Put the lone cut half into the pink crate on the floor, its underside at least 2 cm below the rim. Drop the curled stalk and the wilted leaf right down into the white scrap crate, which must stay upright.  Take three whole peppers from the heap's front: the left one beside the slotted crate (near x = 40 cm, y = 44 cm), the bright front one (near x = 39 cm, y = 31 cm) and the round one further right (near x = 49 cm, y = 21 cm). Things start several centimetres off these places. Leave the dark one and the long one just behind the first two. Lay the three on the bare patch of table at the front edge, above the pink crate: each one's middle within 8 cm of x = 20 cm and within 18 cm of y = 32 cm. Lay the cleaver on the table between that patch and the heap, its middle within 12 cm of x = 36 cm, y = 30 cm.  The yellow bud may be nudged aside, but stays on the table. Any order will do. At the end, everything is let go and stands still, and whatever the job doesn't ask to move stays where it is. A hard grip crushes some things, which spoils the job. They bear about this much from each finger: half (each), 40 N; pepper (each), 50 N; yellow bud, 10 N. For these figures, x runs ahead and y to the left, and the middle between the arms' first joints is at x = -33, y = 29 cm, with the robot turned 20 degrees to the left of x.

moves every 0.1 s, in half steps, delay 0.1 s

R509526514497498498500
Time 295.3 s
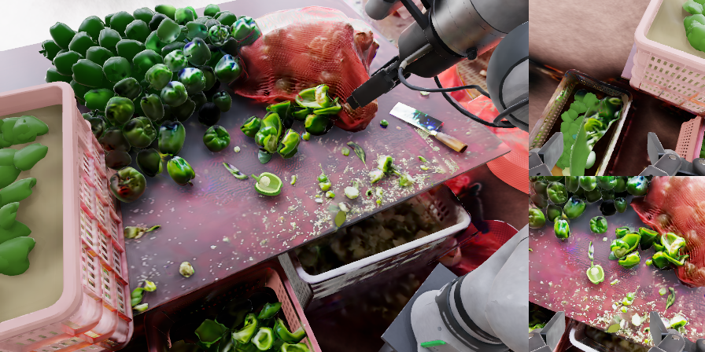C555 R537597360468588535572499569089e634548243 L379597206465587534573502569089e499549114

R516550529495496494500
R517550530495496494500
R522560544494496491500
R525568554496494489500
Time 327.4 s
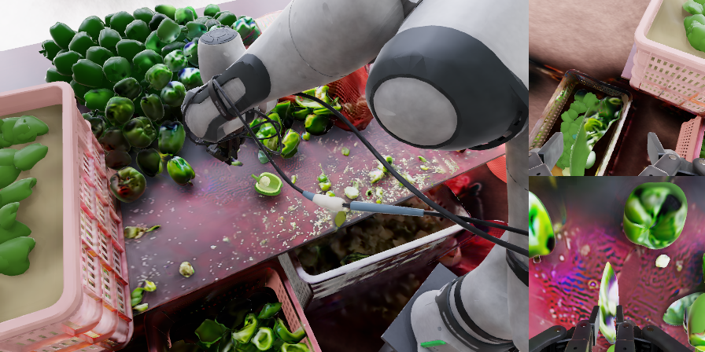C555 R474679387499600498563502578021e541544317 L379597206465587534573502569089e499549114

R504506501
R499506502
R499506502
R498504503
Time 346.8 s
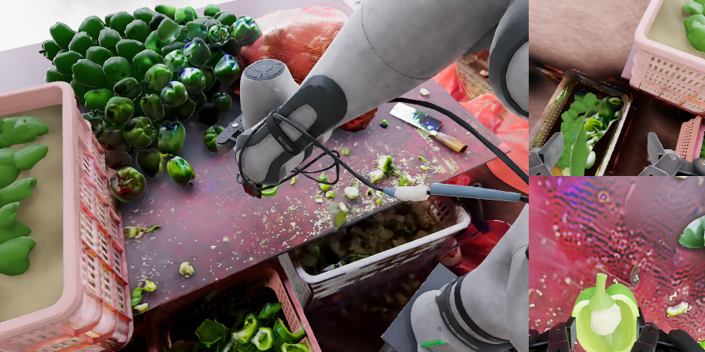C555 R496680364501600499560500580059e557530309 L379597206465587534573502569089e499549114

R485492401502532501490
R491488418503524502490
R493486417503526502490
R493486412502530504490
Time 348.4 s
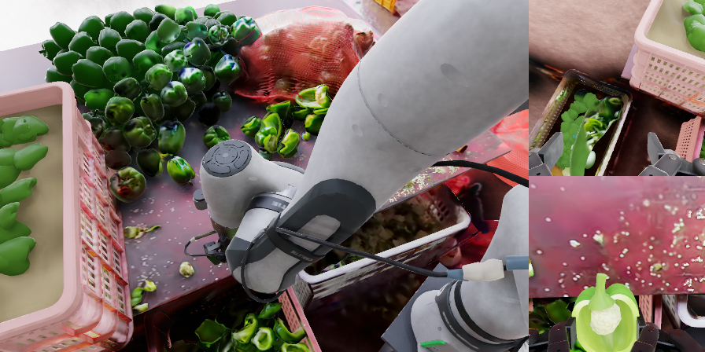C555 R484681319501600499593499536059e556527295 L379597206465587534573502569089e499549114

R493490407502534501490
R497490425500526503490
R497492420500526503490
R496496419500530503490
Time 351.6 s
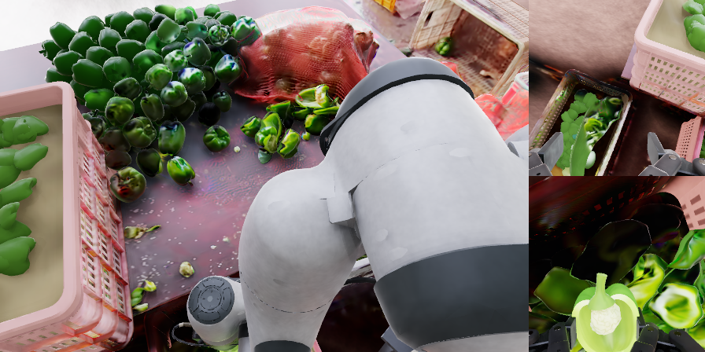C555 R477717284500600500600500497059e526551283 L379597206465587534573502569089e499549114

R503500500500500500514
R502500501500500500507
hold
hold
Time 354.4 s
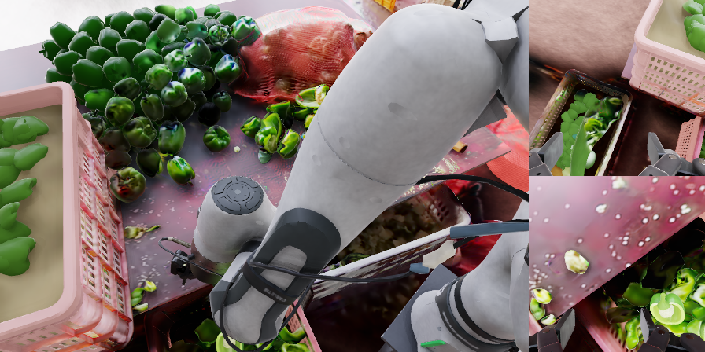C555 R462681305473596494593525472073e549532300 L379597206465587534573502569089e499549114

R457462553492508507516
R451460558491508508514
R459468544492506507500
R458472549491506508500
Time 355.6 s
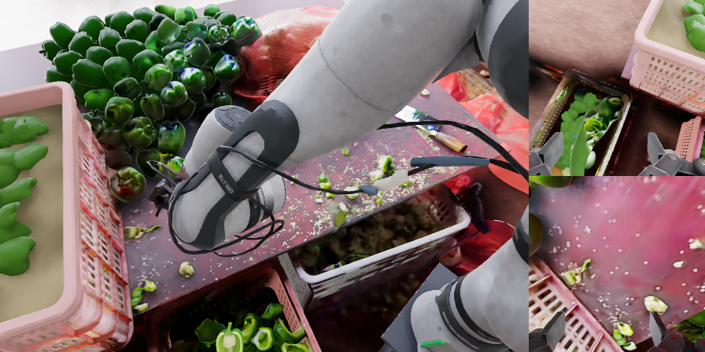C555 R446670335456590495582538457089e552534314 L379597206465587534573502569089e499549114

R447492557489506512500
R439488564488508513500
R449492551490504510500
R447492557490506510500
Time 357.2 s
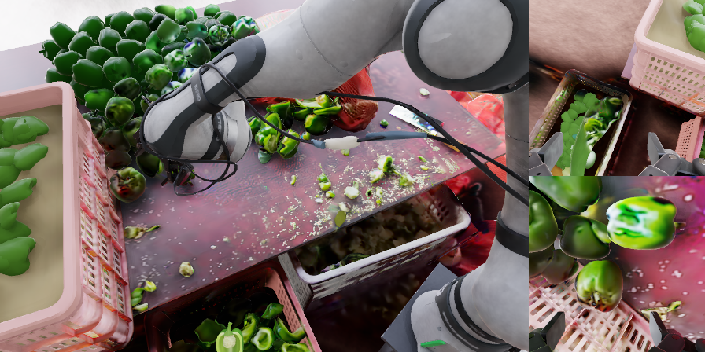C555 R426666369440580496566547441089e548549334 L379597206465587534573502569089e499549114

R469512512
R470514510
R471514508497496500500
R471514508
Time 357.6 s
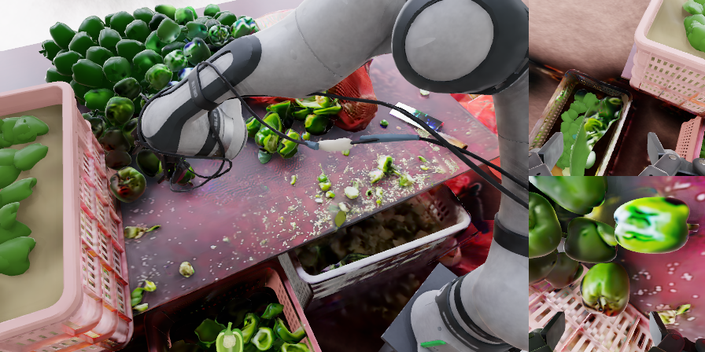C555 R423667371438579496565547440089e547552336 L379597206465587534573502569089e499549114

R474510505
R479508502
R483506500
R485506496
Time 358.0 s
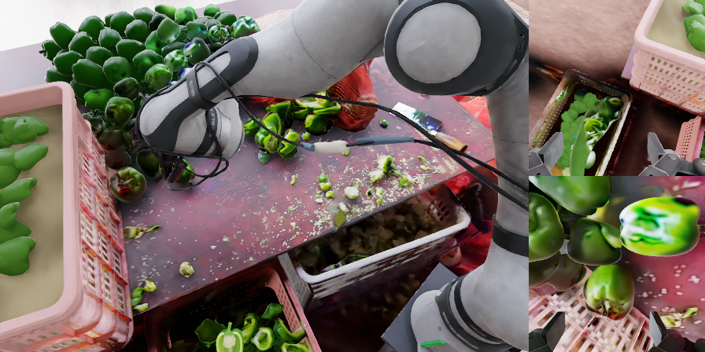C555 R421668373438578495564547439089e546554337 L379597206465587534573502569089e499549114

R487504498
R488504496
R490504497
R491504498
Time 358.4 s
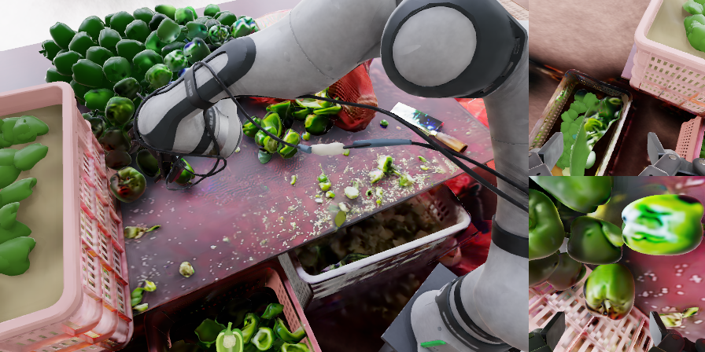C555 R420668372438578494565547440089e545554336 L379597206465587534573502569089e499549114

R496504499
hold
hold
hold
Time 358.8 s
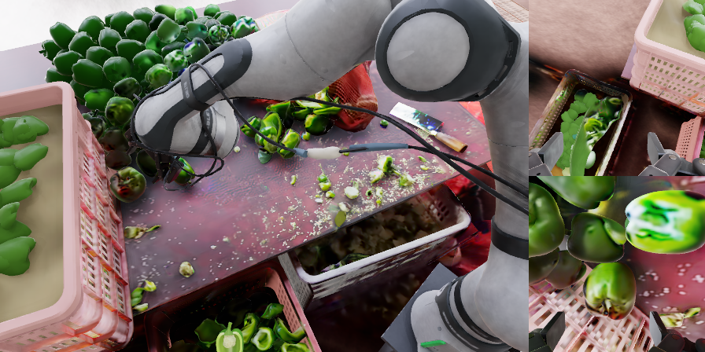C555 R419669372439579494566547441089e544555336 L379597206465587534573502569089e499549114

hold
hold
hold
hold
hold
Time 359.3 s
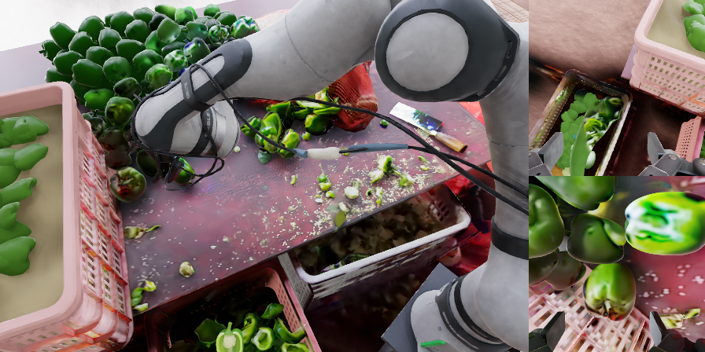C555 R419669372439579494566547441089e544555336 L379597206465587534573502569089e499549114

hold
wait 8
R486516499
R470534497
R452556497
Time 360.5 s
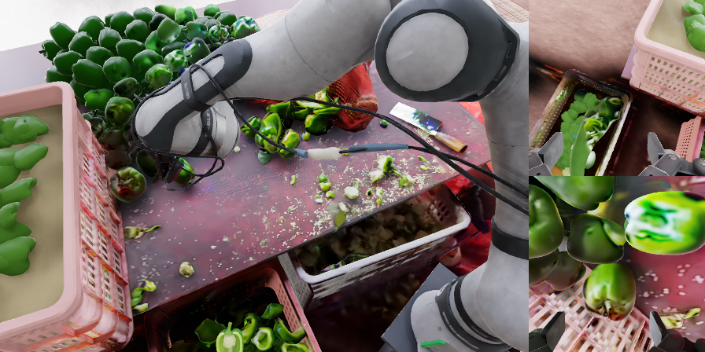C555 R419669372439579494566546441089e544556336 L379597206465587534573502569089e499549114

R438572499
R437574500
R441568505
R446558509
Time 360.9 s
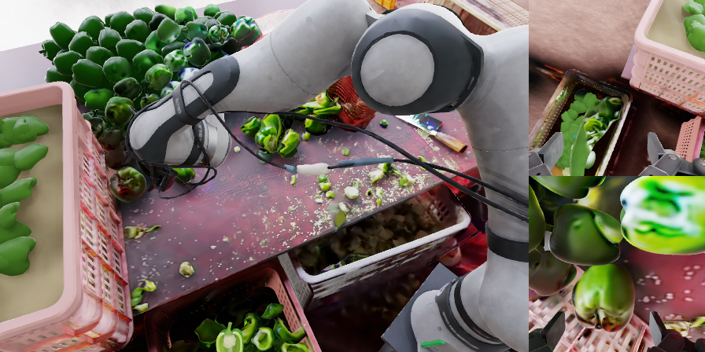C555 R414677370439579492567545441089e539562337 L379597206465587534573502569089e499549114

R449552511506504502500
R452548511506504502500
R450548510506504502500
R461538508
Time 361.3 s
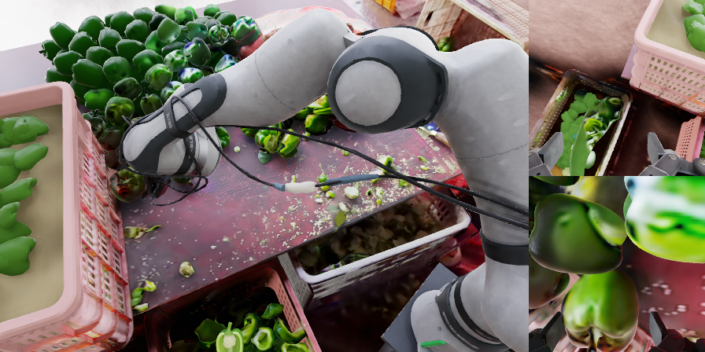C555 R408684370439579492566545441089e534569337 L379597206465587534573502569089e499549114

R472532507
R481520508
R486514509
R488510509
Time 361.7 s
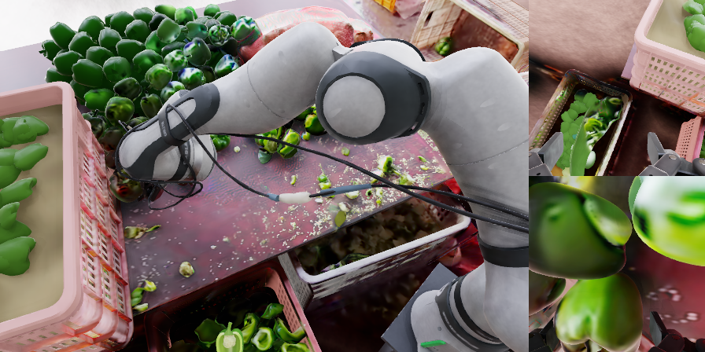C555 R406687370439579492566546441089e532573336 L379597206465587534573502569089e499549114

R488510509
R491508506
R492506504
R495504504502502501460
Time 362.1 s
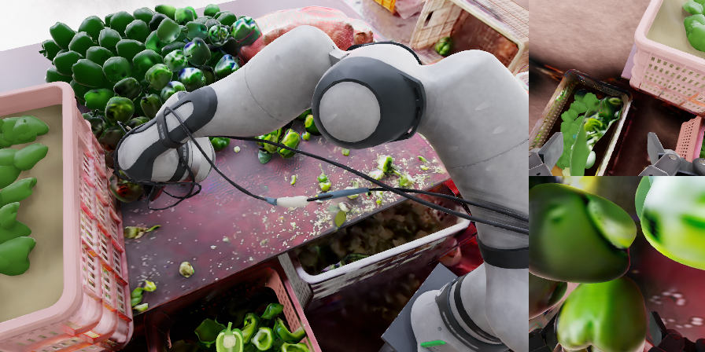C555 R405688370439579494566547441089e531574336 L379597206465587534573502569089e499549114

R499502504500502500460
R502500504500500500460
R503500502498500499460
R504500501498500499460
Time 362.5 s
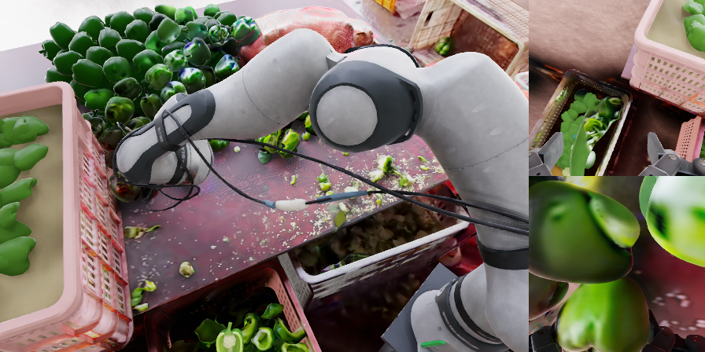C555 R404688371438579495565547441079e530575336 L379597206465587534573502569089e499549114

R504502501498500499460
R504502501
R504502501
R504502501
R503502500
R518472493
R532444487
R554424478
R575406467
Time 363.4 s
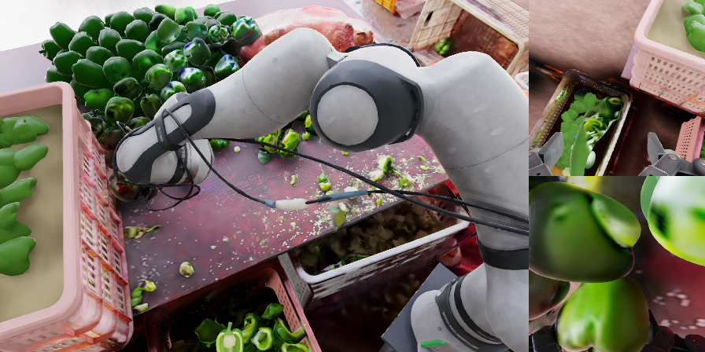C555 R404686371438579495565548441078e531573335 L379597206465587534573502569089e499549114

R572420464
R565442467
R552466471
R541480476
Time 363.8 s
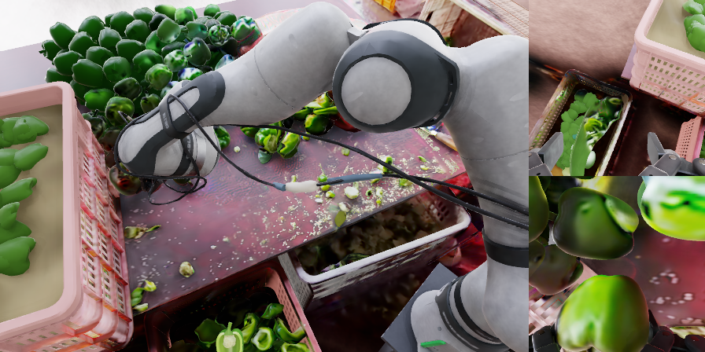C555 R409678370438578496565548441078e535565335 L379597206465587534573502569089e499549114

R531486478
R527484480
R525486484
R521490486
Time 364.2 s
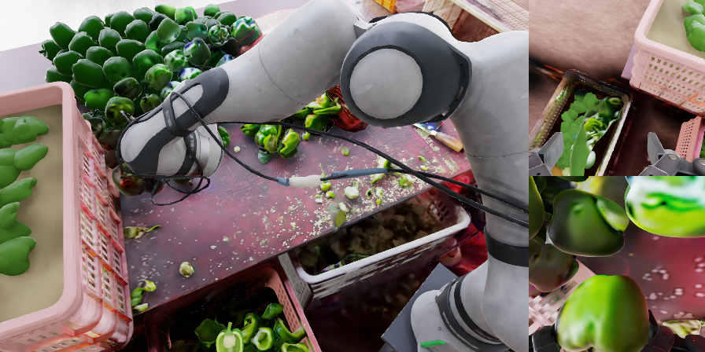C555 R411676368438579495564547440078e537562335 L379597206465587534573502569089e499549114

R516498489
R508502493
R501506496
R496504499
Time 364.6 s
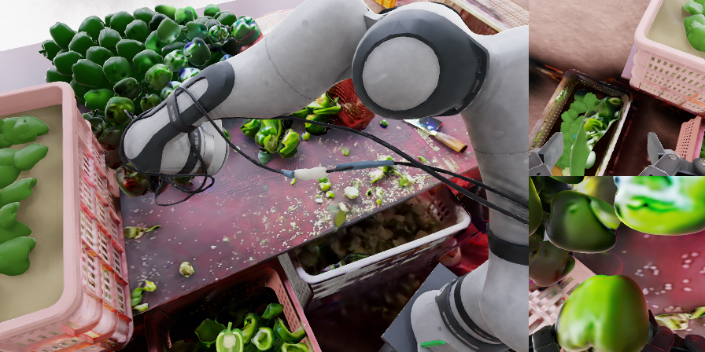C555 R414675367439579495565547440078e539559334 L379597206465587534573502569089e499549114

R493504502
R493502502
R493502502
R493502502
R493502502
R493502502
R493502502
R493502502
R493502502
R493502502
R494504501
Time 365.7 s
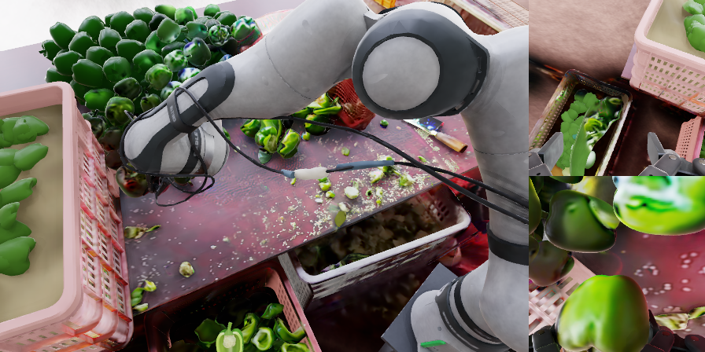C555 R414675367439579495565547440078e539559334 L379597206465587534573502569089e499549114

R496504499
hold
hold
hold
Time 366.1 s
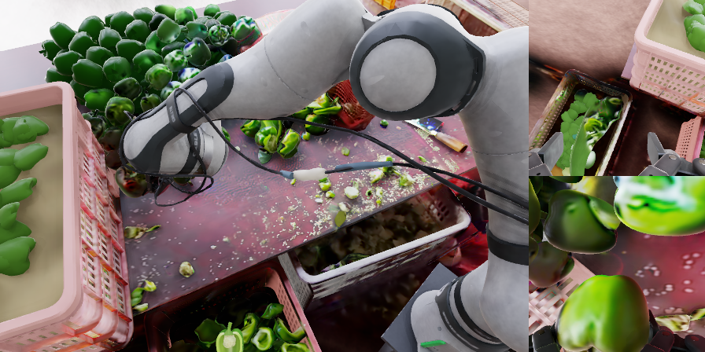C555 R413676367439579494565547440078e538560335 L379597206465587534573502569089e499549114

hold
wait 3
R515498476
R526498452
R540496427
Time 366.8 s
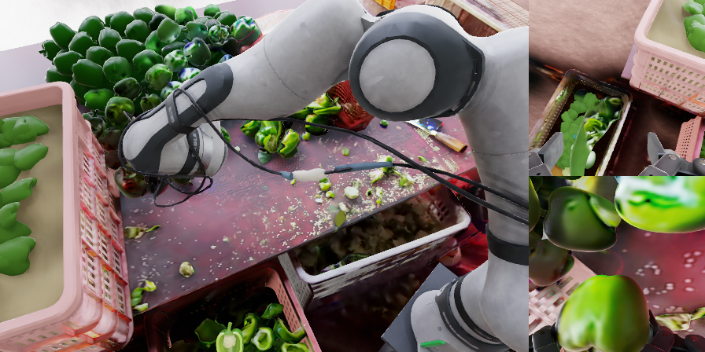C555 R413676366439579494565547440078e538560335 L379597206465587534573502569089e499549114

R553494413
R565490411
R573486413
R578482413
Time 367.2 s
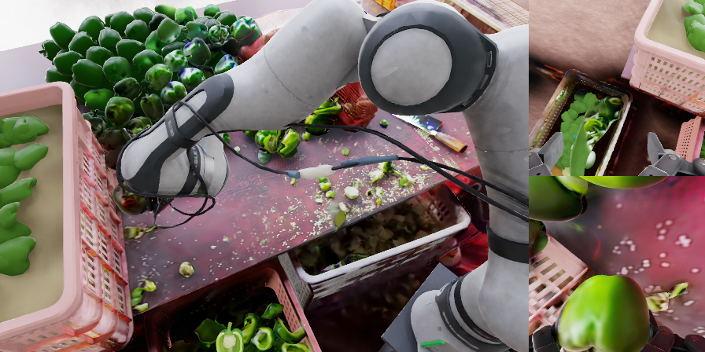C555 R415677353438578493565547440078e539558334 L379597206465587534573502569089e499549114

R578482416
R575498421
R569512432
R562522444
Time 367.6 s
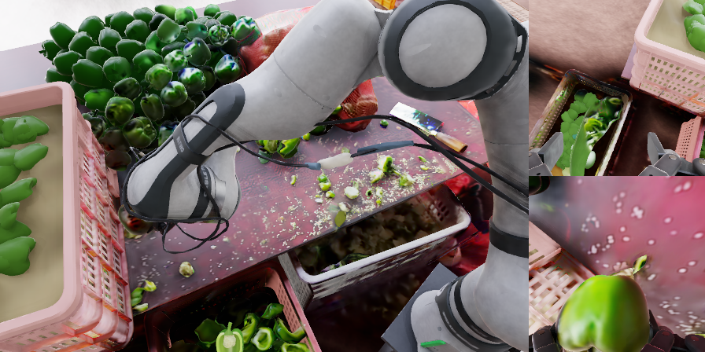C555 R422677341438578493565546440078e543555335 L379597206465587534573502569089e499549114

R551524456
R536516472
R525518484
R516516492
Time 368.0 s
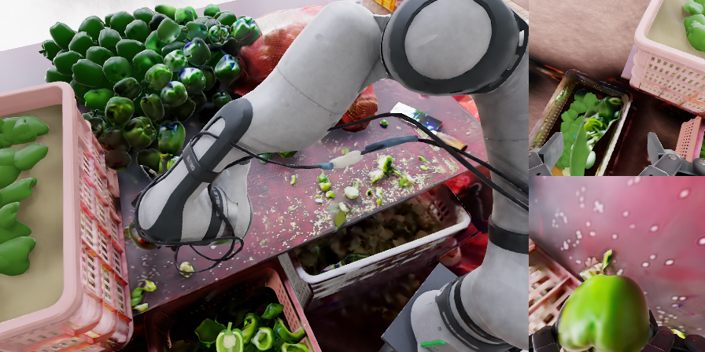C555 R428681334439579494566545440078e544556337 L379597206465587534573502569089e499549114

R514516495
R512516494
R509514494
R506512495
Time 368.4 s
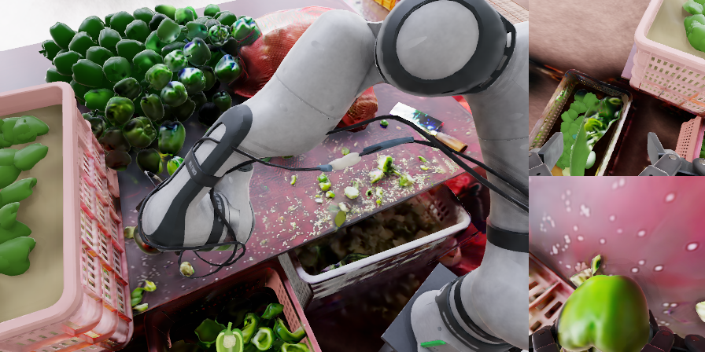C555 R429684333440580494566545440078e543559338 L379597206465587534573502569089e499549114

R505510494
R504506495504498505490
R501500498504498505490
R501496498
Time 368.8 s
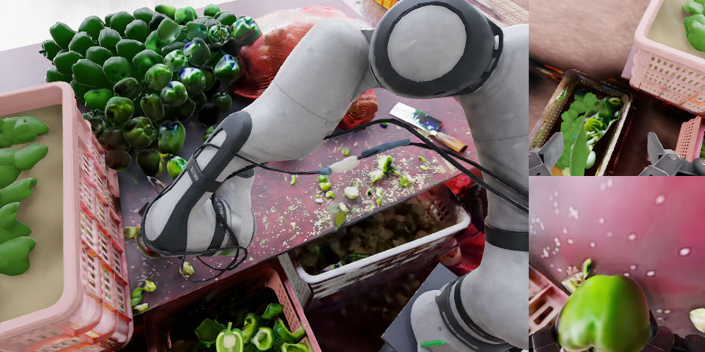C555 R430687332440580494566545440078e542562340 L379597206465587534573502569089e499549114

R502492501
R502492501
R502492501502498504514
R502492501502498504511
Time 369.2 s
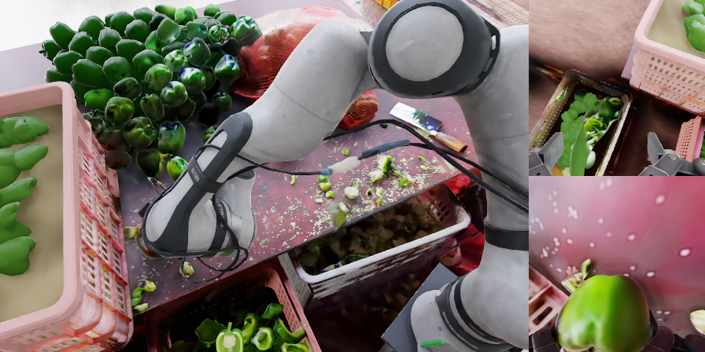C555 R430688332440580494566546440078e543562341 L379597206465587534573502569089e499549114

R503492500500500503511
R505496496500500503505
R506498495
R506502495
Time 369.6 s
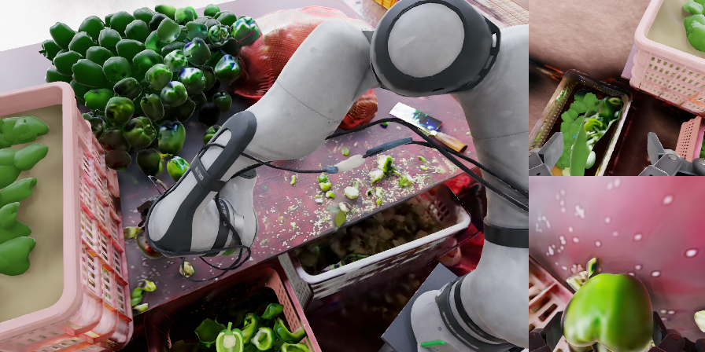C555 R430686333438578494565547441089e544563342 L379597206465587534573502569089e499549114

R505502496
hold
hold
hold
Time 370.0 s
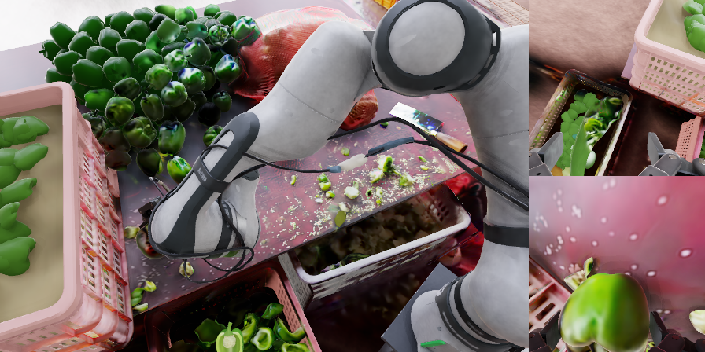C555 R430687332438578494566548441089e544563343 L379597206465587534573502569089e499549114

hold
hold
hold
hold
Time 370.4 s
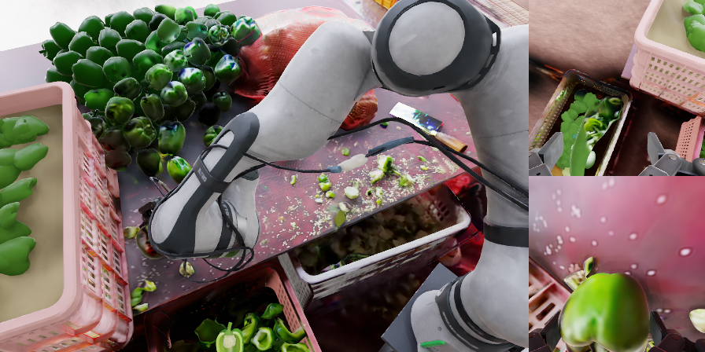C555 R430687332438578494565547441089e544563343 L379597206465587534573502569089e499549114

hold
R518478503
R535454504
R550432510498506496500
R560418517498512493500
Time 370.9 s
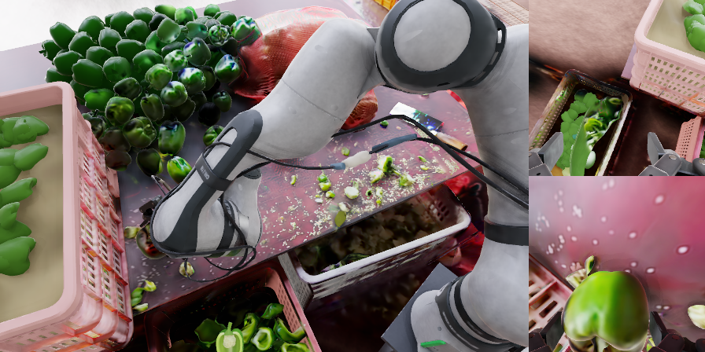C555 R432684332437578494564547440089e546562343 L379597206465587534573502569089e499549114

R558424523492524487500
R552434521488534483500
R538444526484540481500
R526452532484544481500
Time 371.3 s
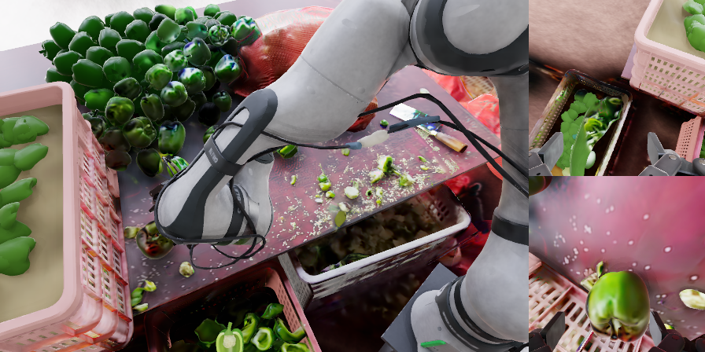C555 R438676337440580499558542430089e550551337 L379597206465587534573502569089e499549114

R515456544484546481500
R500452550485548484500
R487450553484548488500
R482452554481550488500
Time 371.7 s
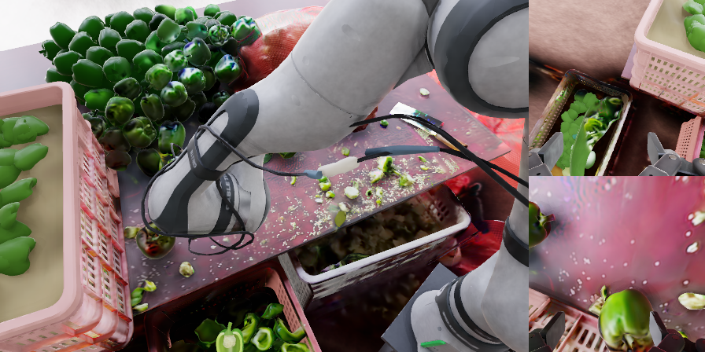C555 R443674344450587506545531416089e546540318 L379597206465587534573502569089e499549114

R482462554481548488500
R485476554481548486500
R486484555481546486500
R485488556481546486500
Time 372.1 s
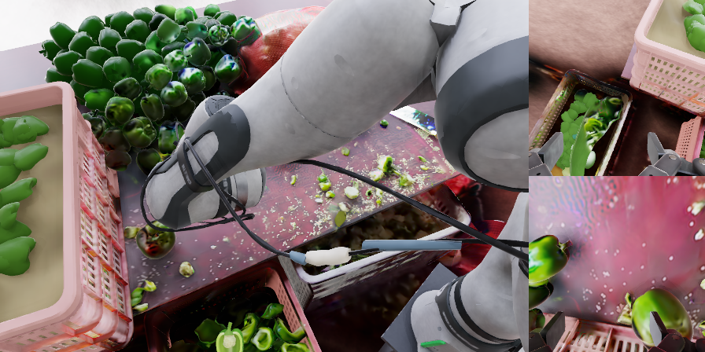C555 R444670354460591511520520404089e542537303 L379597206465587534573502569089e499549114

R482490557482546487500
R478492559484546485500
R474496561484544485500
R473496562482544484500
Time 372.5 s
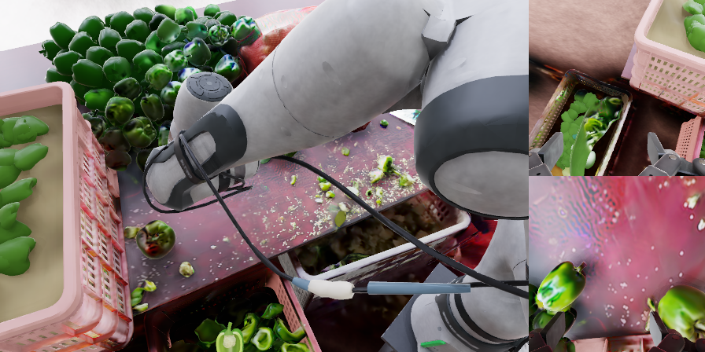C555 R445669362468594511499512401089e539539300 L379597206465587534573502569089e499549114

R471496566483544482500
R471498566485542484500
R468496549490530487500
R467500540490528490500
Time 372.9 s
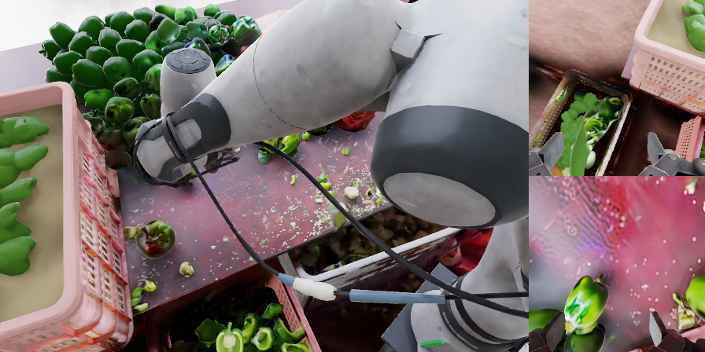C555 R445669374480597509474504404089e534543301 L379597206465587534573502569089e499549114

R469504532490528490500
R471502526490524490500
R472504524493516492500
R471504518495508494500e465540494
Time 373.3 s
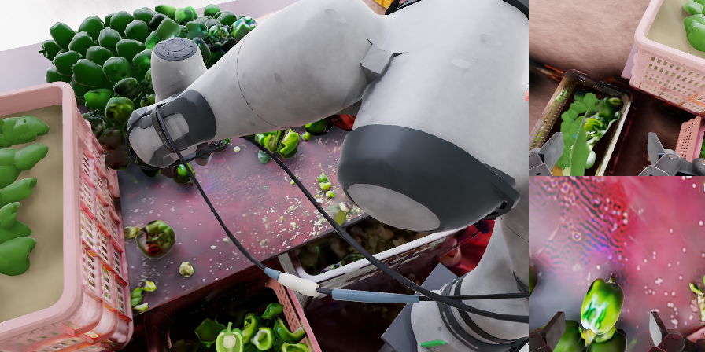C555 R445671378485599508462501408089e531547302 L379597206465587534573502569089e499549114

R472504517495504496500e466538492
R472504511
R466504505
R464502501496500502500
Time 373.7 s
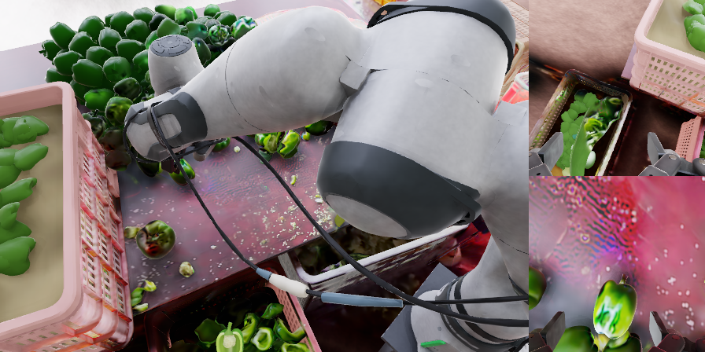C555 R446673382488599508457502410089e527551303 L379597206465587534573502569089e499549114

R466500499
R466494495
R466490492495498504500e482520487
R467488488495498504500e485516486
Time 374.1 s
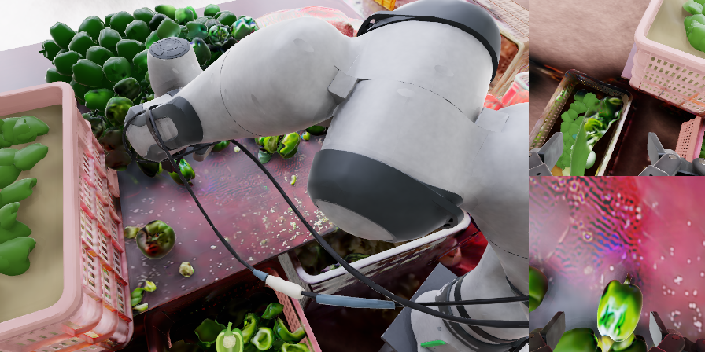C555 R445675384489599508456503410089e526553303 L379597206465587534573502569089e499549114

R467488488495496504500
R466488485495494504500
R469488484495494504500
R474488488498494503500
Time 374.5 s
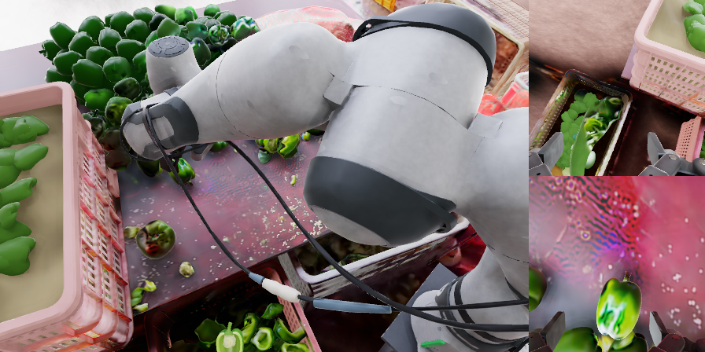C555 R444674383489599507455501411089e525554302 L379597206465587534573502569089e499549114

R482492494
R492498497
hold
R503502502
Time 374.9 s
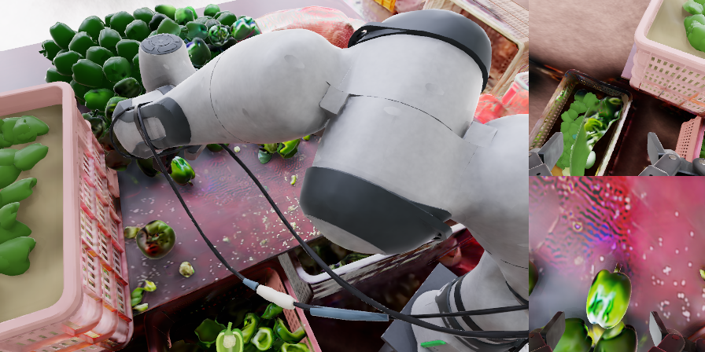C555 R441673382487599506457500410089e524555301 L379597206465587534573502569089e499549114

R503502502
hold
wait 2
R497518500499504502500
R493538502499508502500
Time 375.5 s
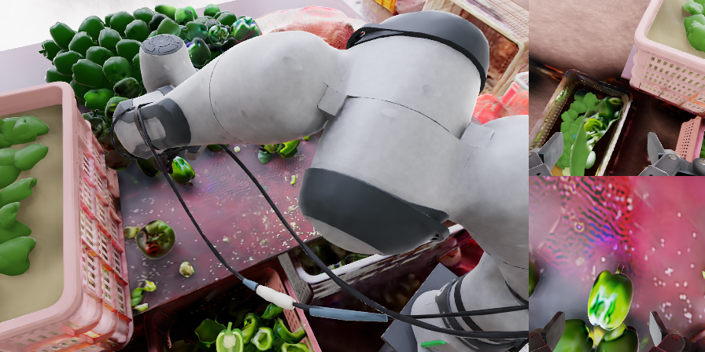C555 R441673382488599506457500410089e524556301 L379597206465587534573502569089e499549114

R491562506500508500500
R487578508
R482582511
R479580514
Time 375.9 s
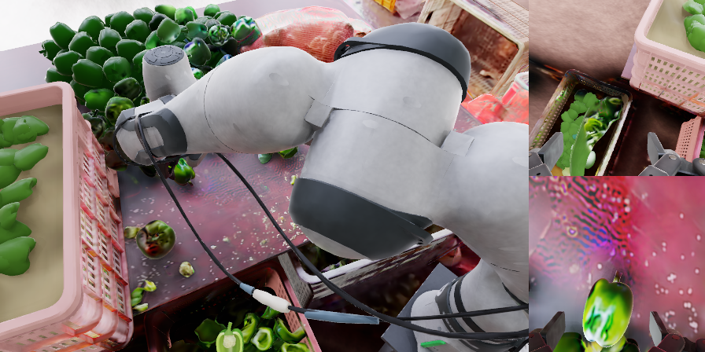C555 R442682381489599505456500410089e521560301 L379597206465587534573502569089e499549114

R481554516e476546509
R482530514e485532506
R483510512
R488498513
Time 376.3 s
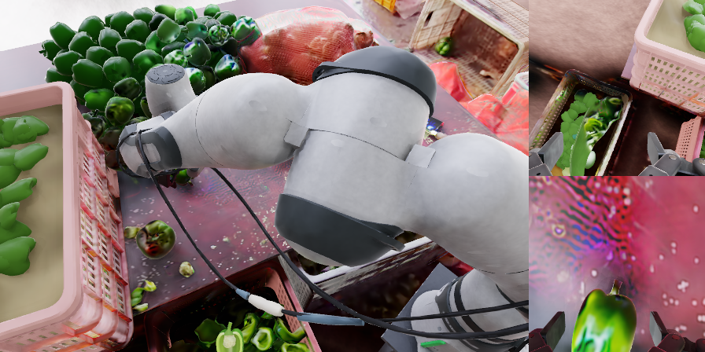C555 R440690382489599505454500411089e518565302 L379597206465587534573502569089e499549114

R492496511502500504460
R494498511503500502460
R497500508503500502460
R498502506502500501460
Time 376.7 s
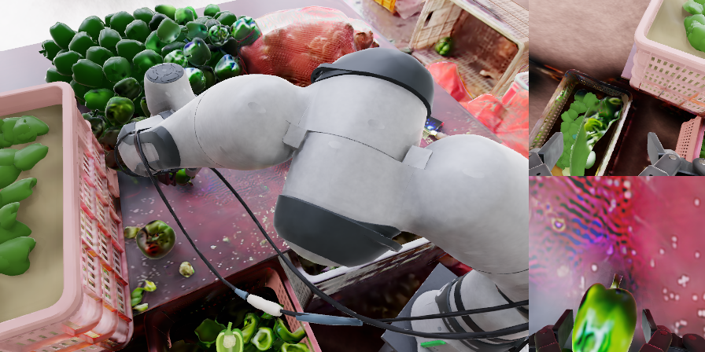C555 R439689383488599506454500411070e518566302 L379597206465587534573502569089e499549114

R500502503502500501460
R500504503500500500460
R502504501500500500460
R502504501500500500460
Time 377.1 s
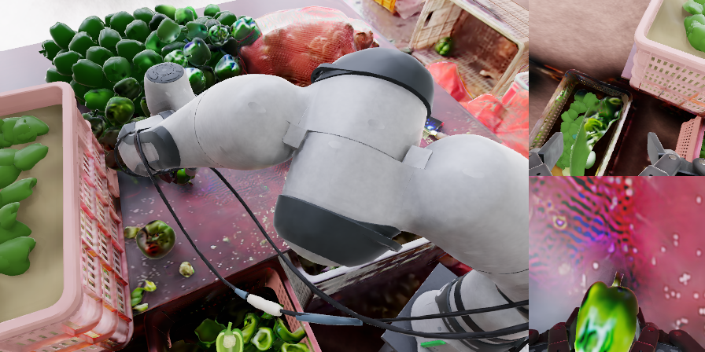C555 R439689383488599506454500411059e518566302 L379597206465587534573502569089e499549114

R502504501
R502504501
R502504501
R502504501
R504478498
R505452494
R512428481
R515408466
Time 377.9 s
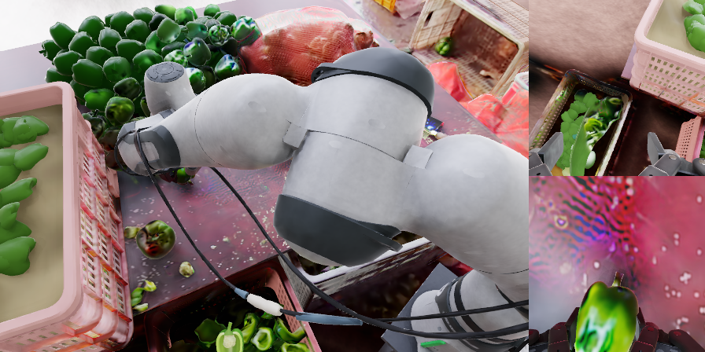C555 R439688384488599507454500411059e518565302 L379597206465587534573502569089e499549114

R519418462
R524440458e523448462
R530464463496500495490e518462469
R530480470496502495490
